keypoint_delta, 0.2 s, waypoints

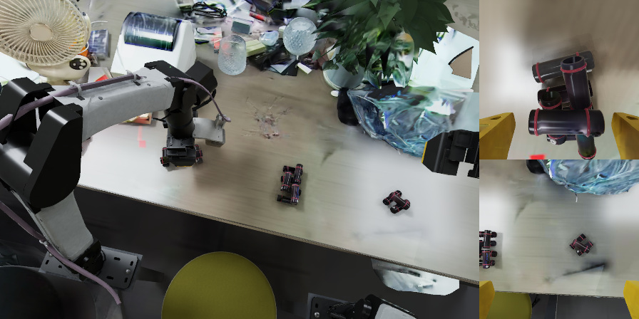R 388 403 191, 7 89 45, 98 1 -18, 94. L -99 656 333, 0 100 -1, 5 -1 -100, 72. Camera 713, 5 91 41, 100 -6 0

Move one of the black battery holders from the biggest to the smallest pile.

R500500500 L499507499497500502498501493
